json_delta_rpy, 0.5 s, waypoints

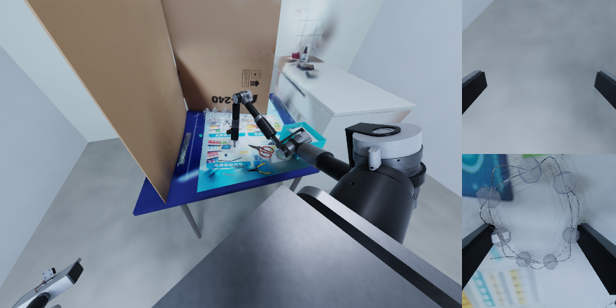R 661 -550 15, 1 1 -100, 71 -71 0, 58. L 647 416 -130, 74 1 -67, 0 -100 -2, 82. Base. Head -40 45. Camera 125 -52 657, 53 -46 -72, -65 -76 0

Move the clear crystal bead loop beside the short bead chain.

{"right": {"position": {"x": -5.2, "y": 2.7, "z": 28.5}, "rotation": {"roll": 0.2, "pitch": 0.0, "yaw": -0.1}, "grip": 0.57}, "base": {"forward": 0.0, "left": 0.0, "turn_left": 0.1}, "head": {"pan": 0.1, "tilt": 0.0}}
